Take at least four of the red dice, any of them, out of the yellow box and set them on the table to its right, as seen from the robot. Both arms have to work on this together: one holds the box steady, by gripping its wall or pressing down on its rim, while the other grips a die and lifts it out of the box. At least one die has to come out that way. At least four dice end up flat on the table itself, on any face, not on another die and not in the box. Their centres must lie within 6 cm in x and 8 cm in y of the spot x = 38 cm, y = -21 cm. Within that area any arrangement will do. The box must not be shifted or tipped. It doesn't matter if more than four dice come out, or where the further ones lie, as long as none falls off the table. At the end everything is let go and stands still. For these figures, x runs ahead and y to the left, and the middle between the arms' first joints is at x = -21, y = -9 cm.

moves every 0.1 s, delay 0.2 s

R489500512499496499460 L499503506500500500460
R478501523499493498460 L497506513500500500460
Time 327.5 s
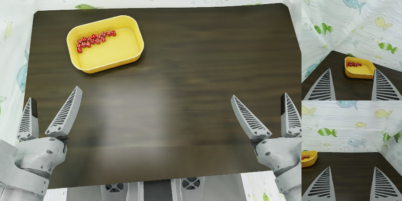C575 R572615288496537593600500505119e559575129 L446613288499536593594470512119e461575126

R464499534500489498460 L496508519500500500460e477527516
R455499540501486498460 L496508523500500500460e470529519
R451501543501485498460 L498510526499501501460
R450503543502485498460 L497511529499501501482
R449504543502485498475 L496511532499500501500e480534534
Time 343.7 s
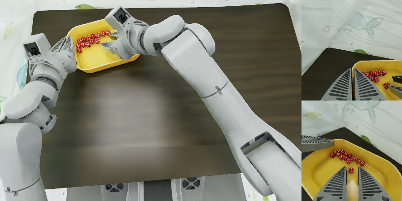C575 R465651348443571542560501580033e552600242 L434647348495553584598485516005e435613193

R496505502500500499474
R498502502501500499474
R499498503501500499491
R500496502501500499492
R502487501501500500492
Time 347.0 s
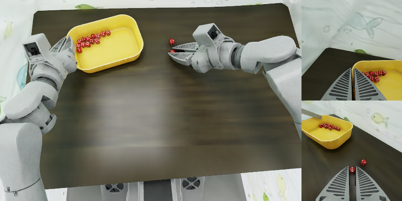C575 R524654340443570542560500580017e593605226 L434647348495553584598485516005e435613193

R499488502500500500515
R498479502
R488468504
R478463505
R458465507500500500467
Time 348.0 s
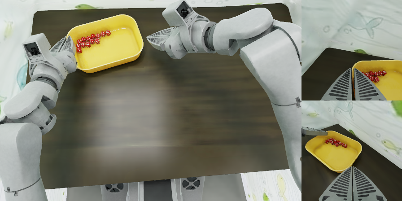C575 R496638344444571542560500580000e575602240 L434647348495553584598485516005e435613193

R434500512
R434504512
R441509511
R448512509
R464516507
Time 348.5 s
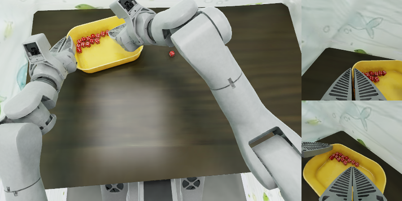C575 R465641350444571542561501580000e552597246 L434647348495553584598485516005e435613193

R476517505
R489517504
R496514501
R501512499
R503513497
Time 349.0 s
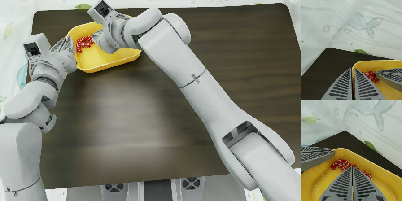C575 R455650352443571542560501580000e543594245 L434647348495553584598485516005e435613193

R507510494
R511507490
R516508486
R519508483e519513492
R516501485e517509495
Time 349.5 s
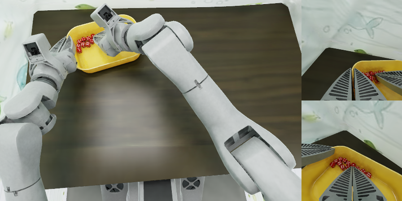C575 R457651350443569543560500580000e545597243 L434647348495553584598485516005e435613193

R514495489
R509494492499500499534
R506495494499499500534
R504499496499499500523
R503500498
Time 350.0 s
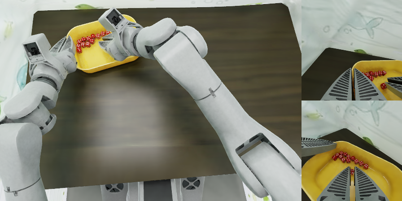C575 R463649346443570543560500580030e551600242 L434647348495553584598485516005e435613193

R501500498
R500501497
R500501497
R500501498
R500501498
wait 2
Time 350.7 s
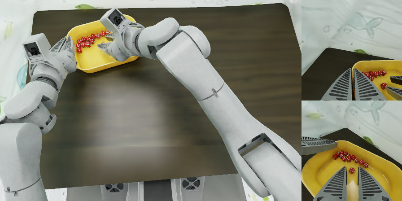C575 R463649346443571542560500580033e551600242 L434647348495553584598485516005e435613193

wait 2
R497507503
R495514505
R494512505
R494507505
R496502504501500500474
R498499503501500500474
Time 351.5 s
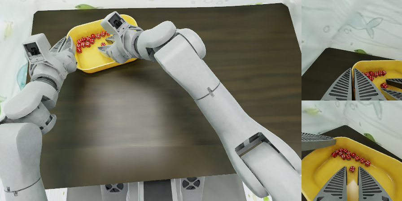C575 R462654346443571541560501580033e550600241 L434647348495553584598485516005e435613193

R499498502501500499491
R499497502501500499491
R502487501501500500491
R505478501
R518468502
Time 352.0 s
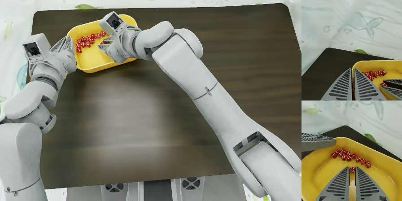C575 R461653346443571542560501580017e551599242 L434647348495553584598485516005e435613193

R529463502
R548468504
R561474504
R570485506
R572493506
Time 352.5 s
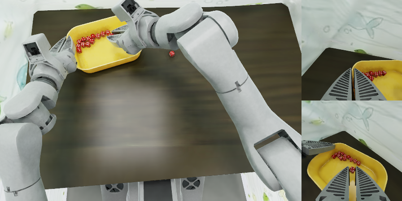C575 R478637347442570541559501581017e563599245 L434647348495553584598485516005e435613193

R572503504
R572508504
R570516502
R569521502
R558530500
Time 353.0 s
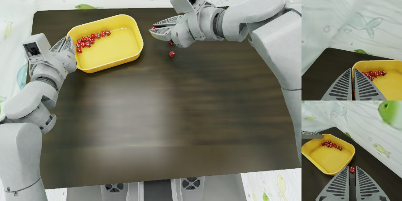C575 R513636351442570542560500580017e585599242 L434647348495553584598485516005e435613193

R548535500
R529534498
R517530499
R507522498
R504516498
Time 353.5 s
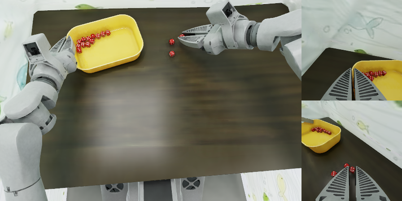C575 R533650352443570542560500580017e596599236 L434647348495553584598485516005e435613193

R501509499
R500505499
R500503499
R500503500
R500503500
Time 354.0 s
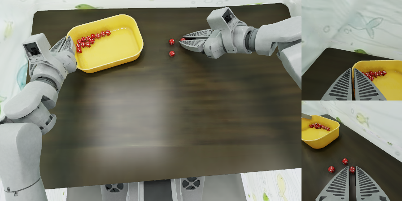C575 R534654351443570542560501580017e596600235 L434647348495553584598485516005e435613193

R500502500
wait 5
R500500500500500500518
R500500500500500500518
R499490500500500500514
R497481500
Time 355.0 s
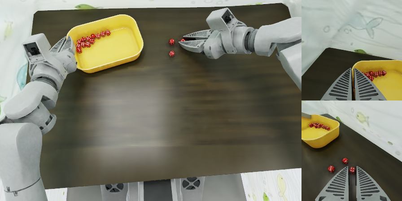C575 R534654351443571542560500580031e596600235 L434647348495553584598485516005e435613193

R488469503
R478461506
R459463508500500500467
R446468509500500500467
R438474512501500501487
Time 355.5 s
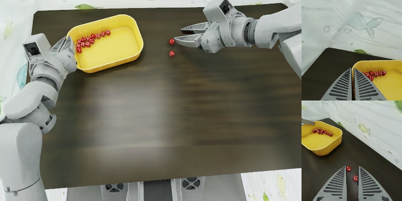C575 R525644351444572541560501580014e591598240 L434647348495553584598485516005e435613193

R435481512
R433489511
R433493511
R434499510
R434503509
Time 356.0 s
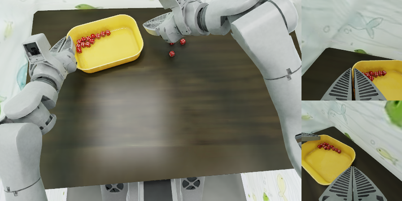C575 R493638356444571542560500580000e571596249 L434647348495553584598485516005e435613193

R441508509
R448511509
R464515508
R476516506
R490515505
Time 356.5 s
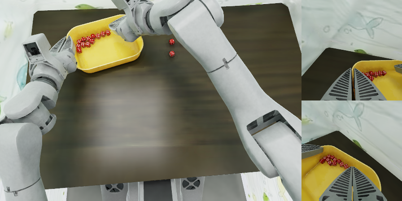C575 R467646359444571542560501580000e552593251 L434647348495553584598485516005e435613193

R496513503
R501511501
R503511498
R506508495
R511507491
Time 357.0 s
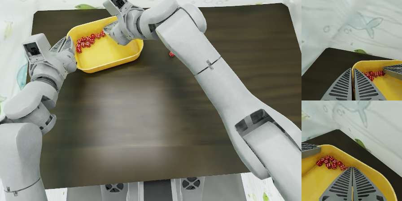C575 R463651360443570542560500580000e549593250 L434647348495553584598485516005e435613193

R515507488
R518508486
R516501488
R514495490
R511493495499500500534
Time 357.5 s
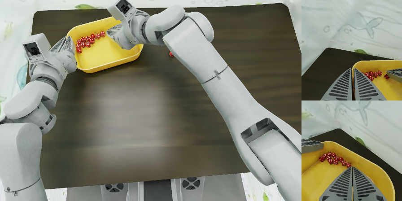C575 R468651356443570543560500580000e553596248 L434647348495553584598485516005e435613193

R508494499499500500534
R506498500499501500523
R503497501
R502497501
R502499501
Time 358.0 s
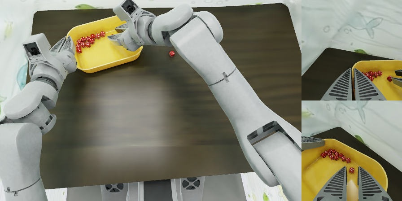C575 R471649354444571542560500580033e555597247 L434647348495553584598485516005e435613193

R502500501
R502500501
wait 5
R497506501
R494513502
R492511503
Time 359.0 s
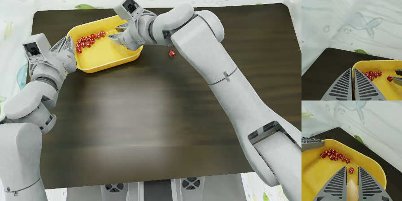C575 R472650355444571542560501580033e555597247 L434647348495553584598485516005e435613193

R493508502
R495503501501499500474
R497500501501499500474
R498498501501499500491
R498497501501499500493
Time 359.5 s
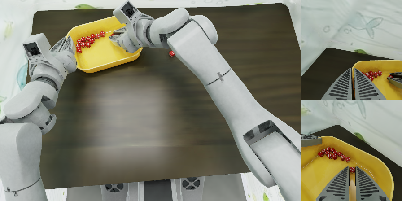C575 R470654355443571542560501580015e554597247 L434647348495553584598485516005e435613193

R500487499501500499493
R502477498501500499493
R512467497
R522462496
R539465491
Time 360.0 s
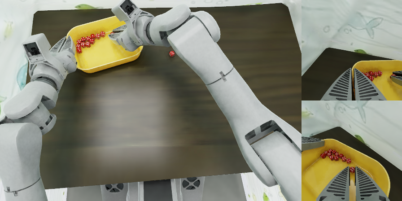C575 R472647354444571542560500580015e557597247 L434647348495553584598485516005e435613193

R552470487
R562485484
R565495482
R566505481
R566511481
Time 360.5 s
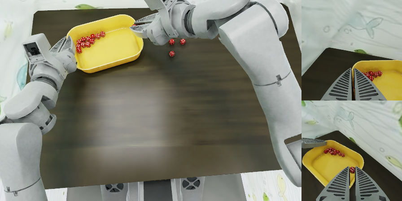C575 R497633349443570543560500580015e575599245 L434647348495553584598485516005e435613193

R562519481
R560526480
R547534482
R536539485
R521536489
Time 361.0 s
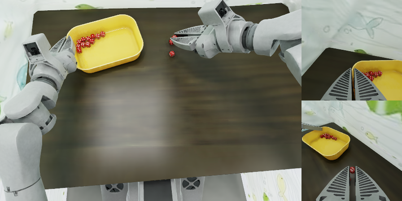C575 R528641343444570544561499579015e595601232 L434647348495553584598485516005e435613193

R511531492
R504522495
R502516498
R500508500
R498504499
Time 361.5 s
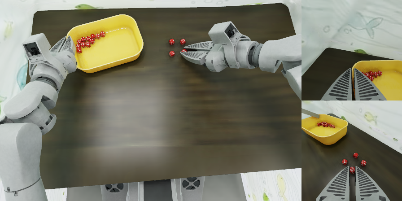C575 R534653340444571543560500580015e599603225 L434647348495553584598485516005e435613193

R498502499
R498502499
R498502499
R499502499
R499502499
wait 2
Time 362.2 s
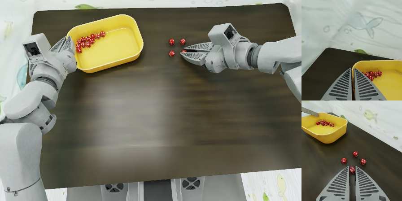C575 R534654340444571543560500580015e599603224 L434647348495553584598485516005e435613193

hold
hold
R500500500500500500521 L500500500500500500531
R500499500500500500521 L500499500500500500531
R500492500500500500515 L500494499500500500518
R501485499 L500488497
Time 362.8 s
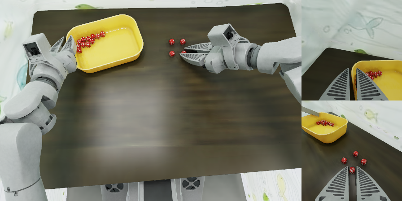C575 R534654339444571542560500580032e600603224 L434647348495553584598485516032e436613193

R506476498 L500480493
R509468496 L500475489
R516465490 L500471482
R522466485 L501470477
R515483487 L501483485
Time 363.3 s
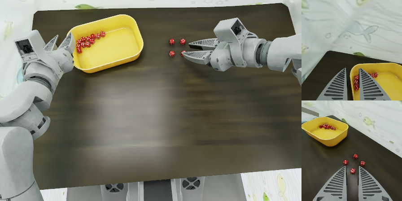C575 R537642337444571543560499580034e602601224 L435636343495553585598485516034e437613193

R505497493 L500496495
R500500497 L499501498
hold
hold
hold
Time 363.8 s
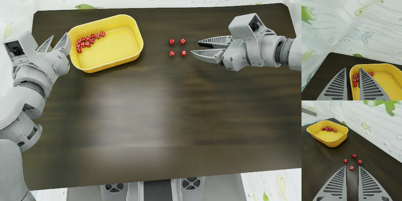C575 R541638334444571543560499580034e606599223 L435632339495553585598485516034e438613191

hold
hold
hold
hold
hold
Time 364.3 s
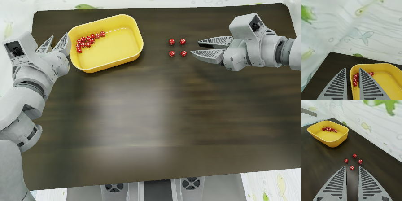C575 R541638334444571543560500580034e607599223 L435632339495553584598485516034e438613191

hold
hold
hold
hold
hold
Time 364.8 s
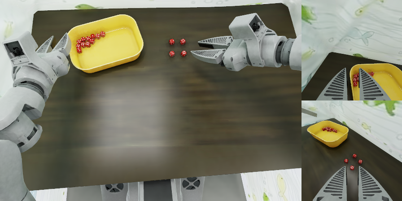C575 R541638334444571543560500580034e607599223 L435632339495553584598485516034e438613191

hold
hold
hold
hold
hold
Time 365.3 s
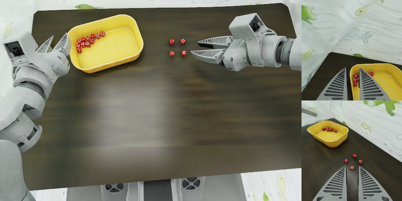C575 R541638334444571543560500580034e607599223 L435632339495553584598485516034e438613191

done
